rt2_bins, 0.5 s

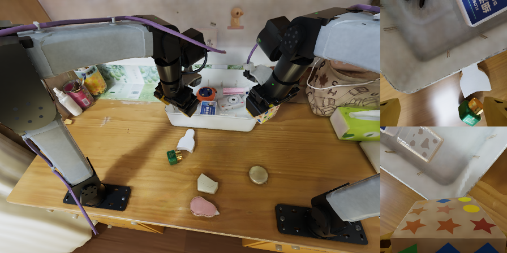R 266 -168 143, 15 11 -98, 58 -81 -1, 56. L 263 86 132, 12 2 -99, -48 -88 -7, 70. Camera -103 -35 543, 57 14 -81, 13 -99 -8

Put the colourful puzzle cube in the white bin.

0 167 152 127 128 127 112 214 106 139 125 131 135 96 61
